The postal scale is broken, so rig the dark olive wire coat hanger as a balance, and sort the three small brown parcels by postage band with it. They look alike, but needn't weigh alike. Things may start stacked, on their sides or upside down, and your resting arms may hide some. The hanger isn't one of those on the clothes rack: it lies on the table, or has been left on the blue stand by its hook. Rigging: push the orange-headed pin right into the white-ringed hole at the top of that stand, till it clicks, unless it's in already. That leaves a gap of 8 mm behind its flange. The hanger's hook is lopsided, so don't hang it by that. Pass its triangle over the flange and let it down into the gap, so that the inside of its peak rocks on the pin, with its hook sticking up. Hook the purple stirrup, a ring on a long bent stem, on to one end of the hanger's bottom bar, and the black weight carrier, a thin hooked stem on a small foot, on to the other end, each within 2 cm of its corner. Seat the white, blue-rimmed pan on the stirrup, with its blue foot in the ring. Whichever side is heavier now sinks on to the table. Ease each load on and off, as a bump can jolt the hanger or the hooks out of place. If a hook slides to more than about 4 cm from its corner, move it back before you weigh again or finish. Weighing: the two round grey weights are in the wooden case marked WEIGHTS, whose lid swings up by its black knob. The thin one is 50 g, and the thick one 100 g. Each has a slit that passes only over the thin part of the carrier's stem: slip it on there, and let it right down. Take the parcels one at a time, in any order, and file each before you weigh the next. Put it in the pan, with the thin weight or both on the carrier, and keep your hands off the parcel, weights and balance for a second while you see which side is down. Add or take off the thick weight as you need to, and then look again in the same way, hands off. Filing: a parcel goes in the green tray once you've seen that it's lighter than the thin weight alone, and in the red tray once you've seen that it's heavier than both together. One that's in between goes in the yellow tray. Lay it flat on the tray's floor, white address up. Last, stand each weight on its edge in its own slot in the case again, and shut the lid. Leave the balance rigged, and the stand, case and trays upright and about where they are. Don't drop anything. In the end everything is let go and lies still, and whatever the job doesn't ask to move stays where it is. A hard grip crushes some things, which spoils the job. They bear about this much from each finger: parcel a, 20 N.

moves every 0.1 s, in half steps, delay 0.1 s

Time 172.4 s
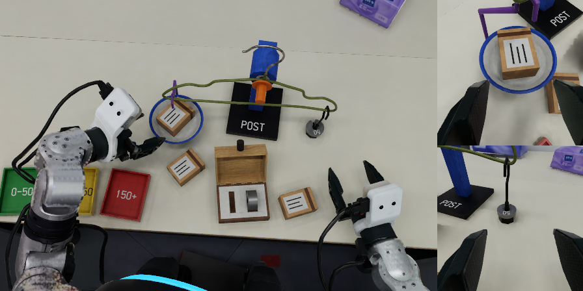C569 R550661304480521596598500520058e566623225 L466655321560563550565497424057e431645263

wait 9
L505502503502492501505
L510504505503484503505
L514506506504478505500
L509506508504478507500
L504506505504486505500
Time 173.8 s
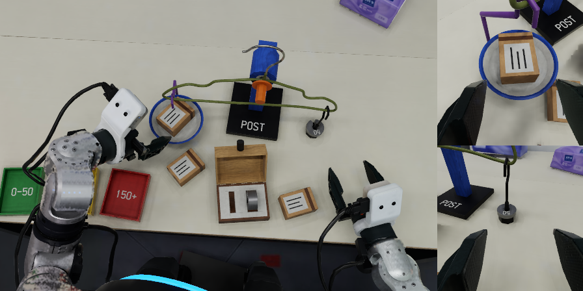C569 R550661304480521596598500520058e566623225 L468656321556562555571499430062e433646263

L499504502501492504500
hold
hold
hold
hold
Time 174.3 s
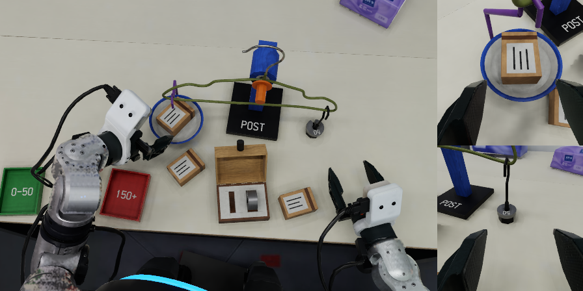C569 R550661304480521596598500520058e566623225 L468656322552563558574500433062e435647263

hold
hold
hold
L511510509
L518518518502500501500
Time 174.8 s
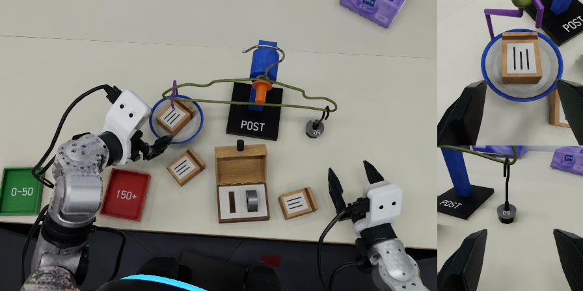C569 R550661304480521596598500520058e566623225 L469657322551563558575501433062e436647263

L521524521
L513520517
L511516516
L510514514
L510514512
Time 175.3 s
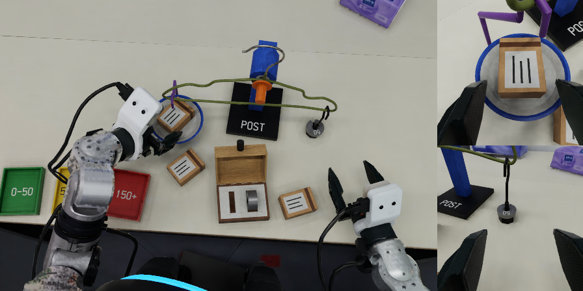C569 R550661304480521596598500520059e566623225 L472660326551563559575502434062e439649263

L509512510
L509512510501500502500
L509510510
L508506506
L505504503
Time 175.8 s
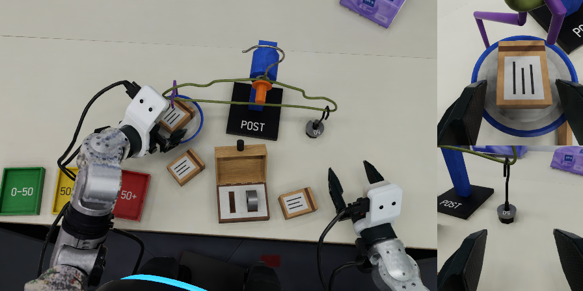C569 R550661304480521596598500520059e566623225 L474663328550563559575502434062e441649264

L502502501500500500495
L502500501500500500495
L502500499500500500492
L502500499500500500492
L502502499500500500492
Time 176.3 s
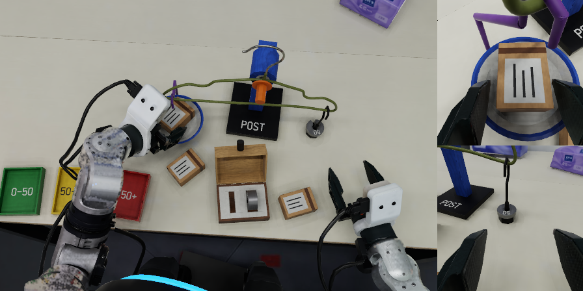C569 R550661304480521596598500520059e566623225 L474663328550563560575503434055e442649264

L502500499500500500492
L500500500500500500492
L500500500500500500492
L500500500500500500492
L500500500500500500492
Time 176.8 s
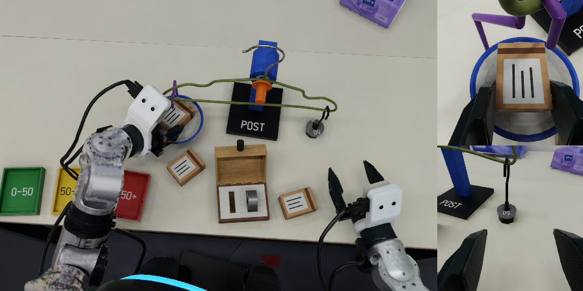C569 R550661304480521596598500520059e566623225 L474663328550563560575503434042e442649264

L500500500500500500495
L500500500500500500495
L500500500500500500506
hold
hold
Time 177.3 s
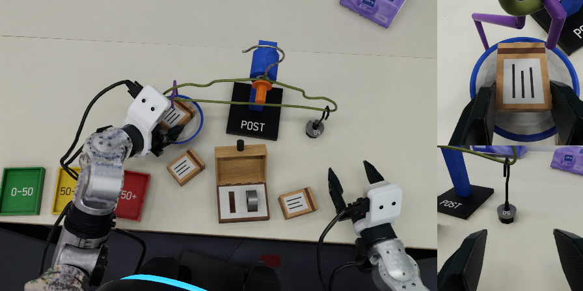C569 R550661304480521596598500520059e566623225 L474663328550563560575503434042e442649264

hold
L500480500
L500460500
L499464498
L499484496
L485500471
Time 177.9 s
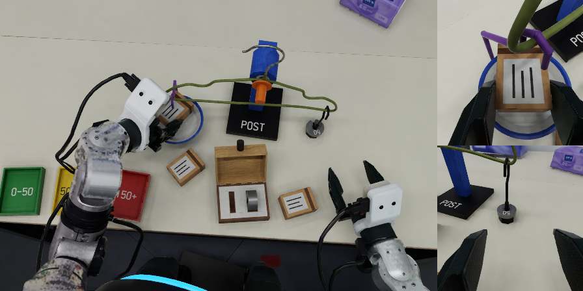C569 R550661304480521596598500520059e566623225 L474658328550563560575503434042e441647266

L471500448
L474496453
L474490451
L469492444
L470496454
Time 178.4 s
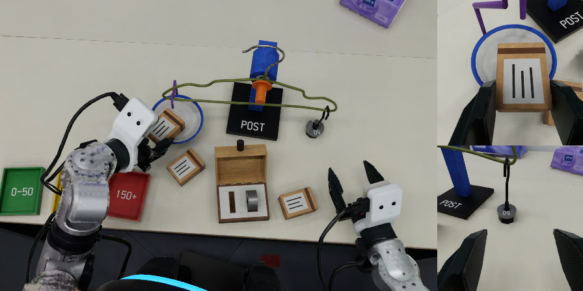C569 R550661304480521596598500520059e566623225 L470658320550563559575502434042e437649261

L460494463499494498500
L444500466498488499500
L446502470496488499500
L443500481496484499500
L430504489494478500500
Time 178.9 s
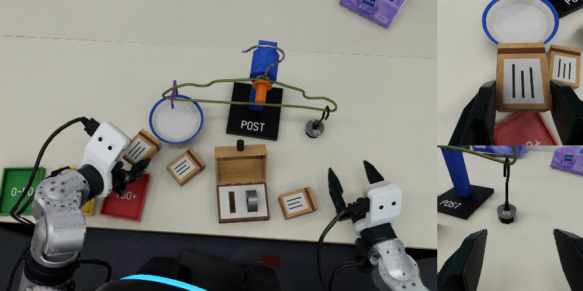C569 R550661304480521596598500520059e566623225 L460659310547564560579501438042e431649251

L417512486489472499500
L437508491493480498500
L437510489496480499500
L429514485496476499500
L417518480496472499500
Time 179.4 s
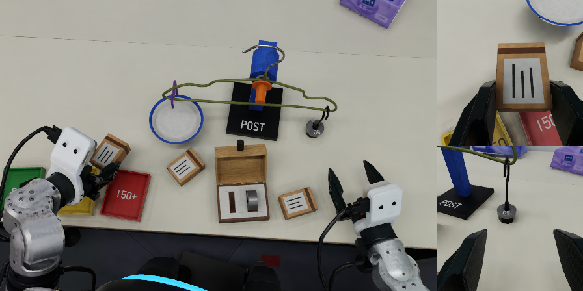C569 R550661304480521596598500520059e566623225 L445660308536567565588499453042e428649245

L442512487498480499500
L442512485498480501500e514506477
L432512482498478501500e516506475
L408518476499468504500
L430512481499478504500
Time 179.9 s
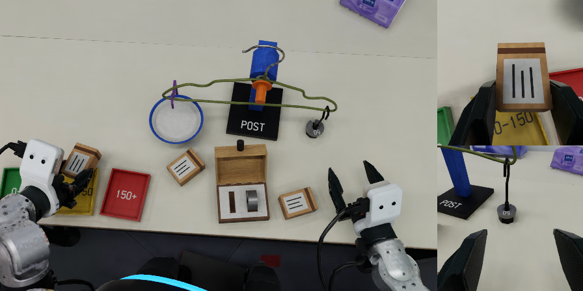C569 R550661304480521596598500520059e566623225 L432663305526567569595496468042e431650239

L434512479501478504500
L426514475502476506500
L419516471503472503500
L438510478503480503500
L447508482503484503500
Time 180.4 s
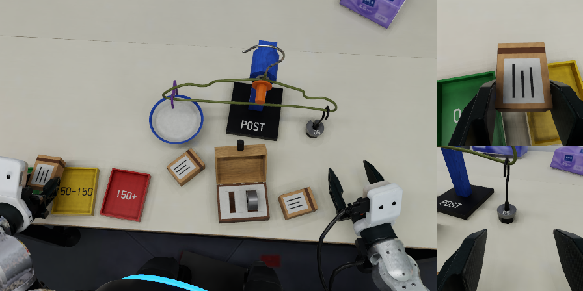C569 R550661304480521596598500520059e566623225 L418666301512566574599499484042e433650234

L453508482501486504500
L457508481501484502500
L463506481501488502500
L470506484501490502500
L475506486501492502500
